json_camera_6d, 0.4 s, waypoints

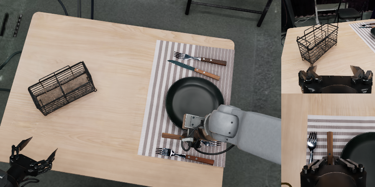R 144 151 1257, -28 24 93, 14 -95 29, 14. L -300 157 1143, 34 -49 80, 91 38 -16, 88. Camera 1285, 0 -33 -95
{"right": {"position": [0.144, 0.151, 1.257], "rotation": [-0.949, -0.208, -0.237, 0.135, -0.947, 0.291], "gripper": 0.014}, "left": {"position": [-0.300, 0.157, 1.143], "rotation": [0.223, -0.785, -0.578, 0.913, 0.376, -0.158], "gripper": 0.088}}

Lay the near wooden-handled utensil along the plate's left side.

{"right": {"position": [0.134, 0.122, 1.243], "rotation": [-0.928, -0.314, -0.200, 0.253, -0.926, 0.281], "gripper": 0.000}, "left": {"position": [-0.300, 0.157, 1.143], "rotation": [0.223, -0.785, -0.578, 0.913, 0.376, -0.158], "gripper": 0.088}}
